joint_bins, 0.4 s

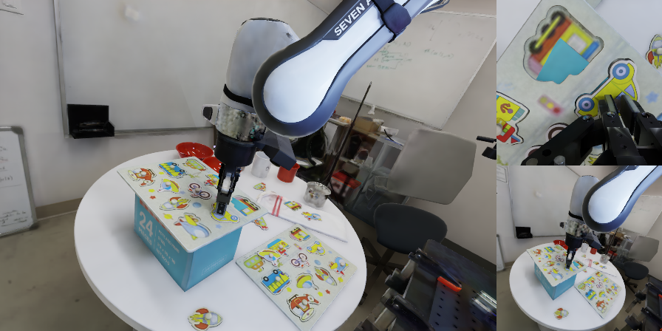R joints 16 29 4 -123 -4 152 -19, 533 196 188, 0 0 -100, -67 74 0, 12. Camera 254 499 485, 56 -72 -42, -69 -68 24

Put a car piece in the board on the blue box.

128 129 128 130 128 125 128 88
